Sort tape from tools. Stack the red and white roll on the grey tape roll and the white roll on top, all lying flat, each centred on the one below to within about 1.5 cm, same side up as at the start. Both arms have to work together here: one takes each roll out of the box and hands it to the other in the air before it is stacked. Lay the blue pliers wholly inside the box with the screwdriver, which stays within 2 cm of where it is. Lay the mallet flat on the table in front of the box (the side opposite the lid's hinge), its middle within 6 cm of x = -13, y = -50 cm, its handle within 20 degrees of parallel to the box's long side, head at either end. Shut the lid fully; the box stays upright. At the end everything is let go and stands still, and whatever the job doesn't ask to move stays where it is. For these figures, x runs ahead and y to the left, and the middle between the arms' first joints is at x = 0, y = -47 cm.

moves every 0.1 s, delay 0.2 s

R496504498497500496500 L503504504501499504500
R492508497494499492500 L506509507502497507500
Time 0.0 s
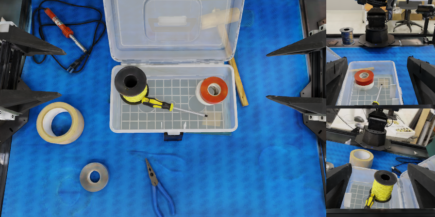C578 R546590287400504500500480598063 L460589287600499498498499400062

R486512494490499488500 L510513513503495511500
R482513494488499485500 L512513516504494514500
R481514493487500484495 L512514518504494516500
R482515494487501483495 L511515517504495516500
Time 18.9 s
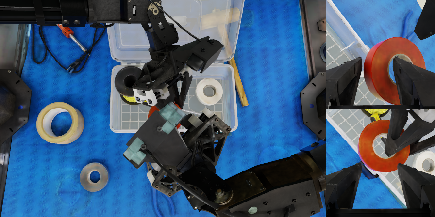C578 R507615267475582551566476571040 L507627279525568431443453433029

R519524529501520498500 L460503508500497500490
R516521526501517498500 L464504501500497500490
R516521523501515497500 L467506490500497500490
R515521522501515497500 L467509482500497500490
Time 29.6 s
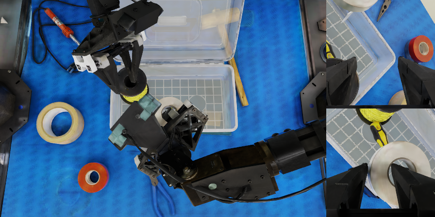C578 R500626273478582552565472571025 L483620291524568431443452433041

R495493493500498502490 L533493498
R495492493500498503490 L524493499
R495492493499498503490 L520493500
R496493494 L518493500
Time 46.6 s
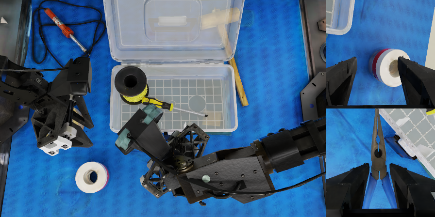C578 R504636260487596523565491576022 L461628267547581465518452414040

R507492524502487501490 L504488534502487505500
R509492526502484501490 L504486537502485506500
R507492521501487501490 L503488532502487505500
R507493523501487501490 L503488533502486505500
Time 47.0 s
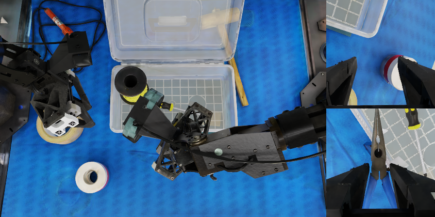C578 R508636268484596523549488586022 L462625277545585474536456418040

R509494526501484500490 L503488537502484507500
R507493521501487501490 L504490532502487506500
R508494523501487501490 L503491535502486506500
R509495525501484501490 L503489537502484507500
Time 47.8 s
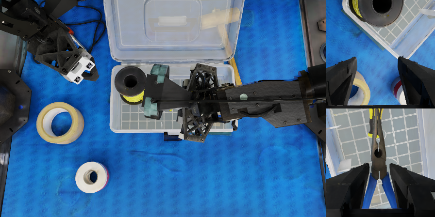C578 R514636286479595521516482597022 L463617299536593490569466436041

R505509516500493501490 L504493529502486506500
R505519514500493501490 L505493533503483508500
R503529512500495501490 L506494535503481509500
R502536510 L505496534503482509500
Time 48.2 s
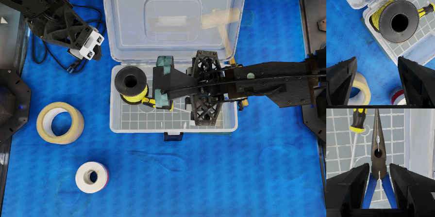C578 R517638293477595520502480598022 L464615309528596497582474450041

R502534505 L505497527502487507500
R501531502 L506497526502486507500
R500528501 L506498526502484508500
R500522500 L505498522502487506500
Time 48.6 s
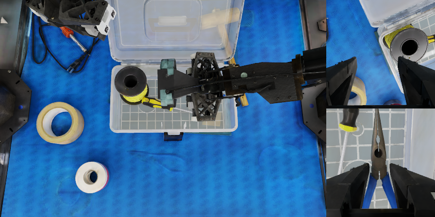C578 R518649297475595519499480598022 L465613318518598503593484467041

R500519500 L505498520502488505500
R499517500 L505498519503488505500
R499516499 L504499518503489505500
R500514499 L503499516502491504500
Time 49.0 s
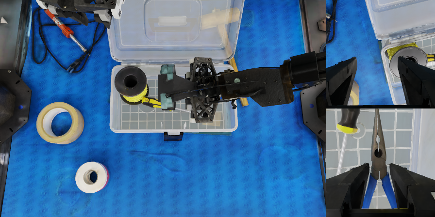C578 R518655297475595519499480598022 L467613324509599506598492483041

R500510499 L503499512502494502500
R501507499 L502498512502494502500
R501505499 L502498513502493503500
R500504499 L502498514502492503500
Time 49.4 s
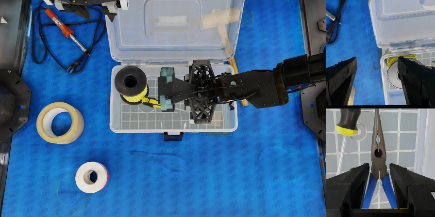C578 R518659297475595519499480598022 L468613327503600507600497491041

R500504499 L502499514502493503500
R500503499 L502498511502496501500
R499502499 L501498508
L500498506
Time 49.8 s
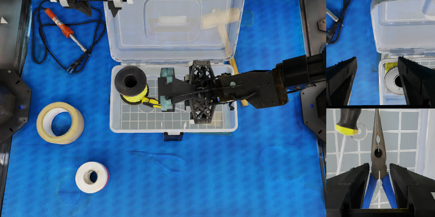C578 R518659297475595519499480598022 L469613330499600508600501499041

L499498506
L499498506
L500498504
L501499503
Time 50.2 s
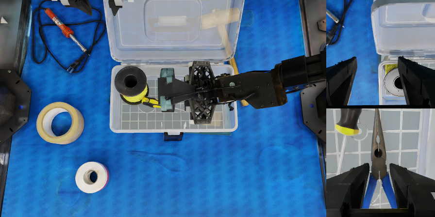C578 R518660297475595519499480598022 L469613330498600508600502500041

hold
hold
hold
hold
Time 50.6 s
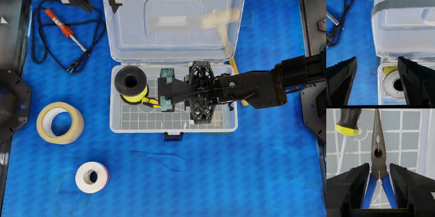C578 R518660297475595519499480598022 L469613331499600509600501501041

R500500500500500500515 L498508503
R500500500500500500515 L496516507
R500492500500500500512 L494522510
R500485500 L493524509
R499472497499499501500 L495521507
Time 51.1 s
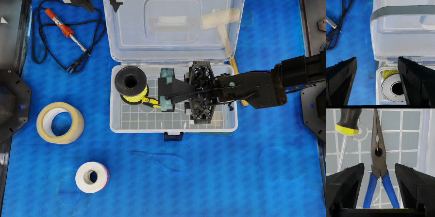C578 R519660297476595519499480598035 L469615333500599510600500502041

R498461493498499503500 L496519506
R500458486496499504500 L496518504
R502458479495499505500 L496517504
R502467479496498504500 L496514503
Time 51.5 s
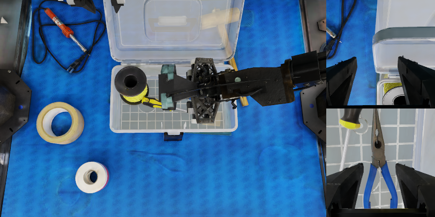C578 R520653296477596517500482598035 L469621337500599510600500502041

R504472471495498504500 L496509501
R506476466493498504500 L496506499
R505481472495498504500 L497505498
R509490469494498503500 L497505498
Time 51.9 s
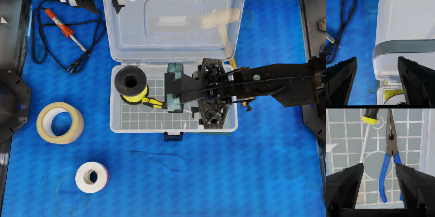C578 R521643288473596511500489599035 L469624338500599510600500502041

R512496466493499503500 L496505497
R511496467494498503500 L496504497
R510502471495498502500 L498503498
R508506476496498502500
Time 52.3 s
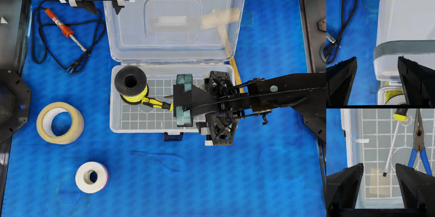C578 R523640278469595503500496600035 L468624338499600510600500502041

R506505484497499502500
R504508491
R503511496
R504513497
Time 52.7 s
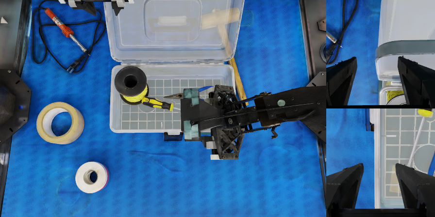C578 R525641271467594499499501600035 L468625338499600509600501501041

R504511498
R504510498
R504511498
R504512498
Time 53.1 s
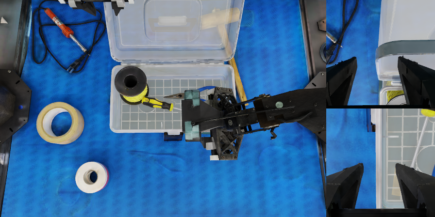C578 R525644271466594498500502600035 L468625338499600509600501501041

R503512498
R504512498
R504509498
R504506498
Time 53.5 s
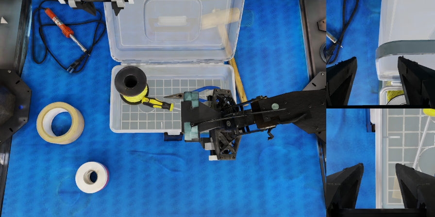C578 R525647271466594498500502600035 L468625338499600509600501501041

R504505498
R504504498
R504504498
R504504498
R503503498
R503502499
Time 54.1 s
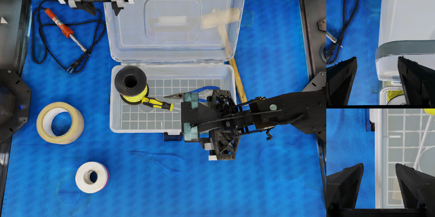C578 R525648271466594498500502600035 L468625338499600509600501501041

hold
hold
hold
hold
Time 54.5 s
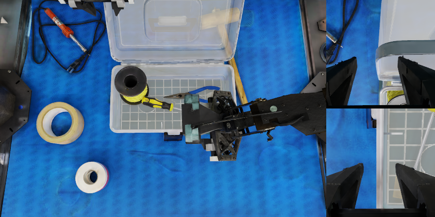C578 R526649270467594498499502600035 L468625338499600509600501501041

R500500500500500500465 L500500500500500500460
R500500500500500500465 L500499500500500500460
R500500500500500500479 L500500500500500500473
R500500499500500500495 L500499500500500500492
R500500499500500500495 L500500500
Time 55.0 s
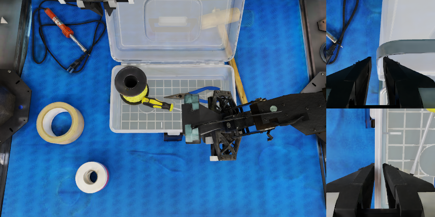C578 R526649271467594498499501600006 L468625338499600509600501501005

R500500499500500500495
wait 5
L499496497505500501498
L499491493510499501498
L499486487516499500498
L500481482520500499498
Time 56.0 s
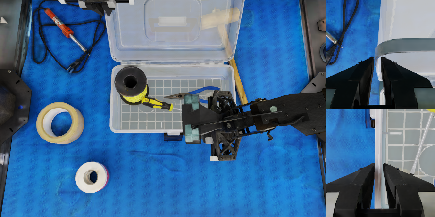C578 R526649271467594499498501600006 L468625337498599512600502501002

L501479479522501499498
L502479478523502498498
L502481476523502498498
L502483475522502499498
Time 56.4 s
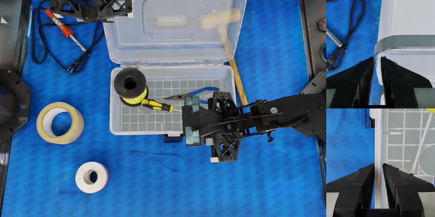C578 R526649270467594499498501600006 L467622333495595531600504504002

L502485474522502499498
L502486473522502499498
R499500502 L502488472523503499498
R499500502 L503491471523502499498
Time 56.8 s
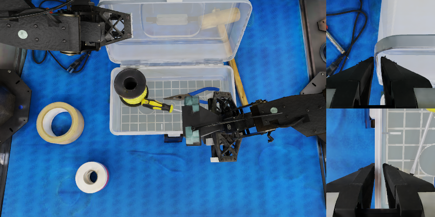C578 R526649270467594498498501600006 L467617324495581559600503504002

R500500502 L504493473523503500498
R499500502 L504495473523503500498
R499500502 L504497472523503500498
L504499472523502500498
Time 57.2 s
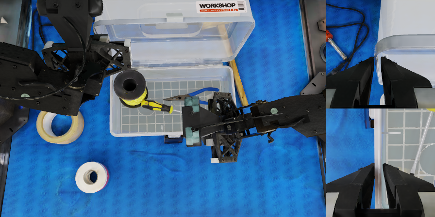C578 R526649270467594498498501600007 L467615315495562578600502505002

L503502472523502500498
L503503473522503500498
L503503480516503500498
L503504483513503500498
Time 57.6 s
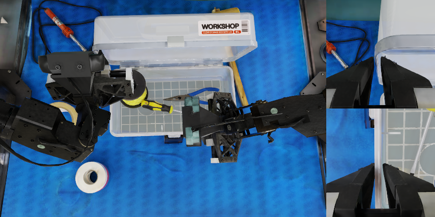C578 R526649270467594498498501600007 L467615306495539592600501505002

L503504484512502500498
L503505484512502500498
L503504486510502500498
L503503490506501499498
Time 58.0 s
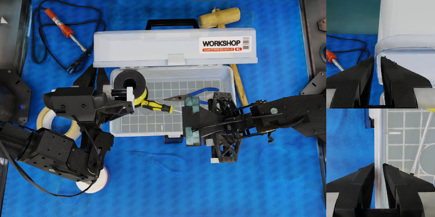C578 R526649270467594498498501600007 L468617302496525597600501504002

L503503491505501499498
R499499502 L503503491506501499498
L502504490506501499498
L502504490506501499498
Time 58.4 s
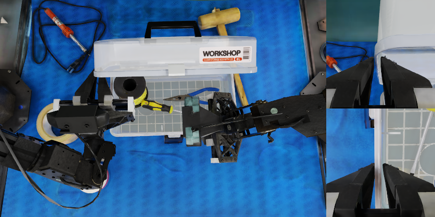C578 R526649270467594498498501600007 L468618298496514599600501504002

L502503493504501499498
L502502495
L502501497
L502501497
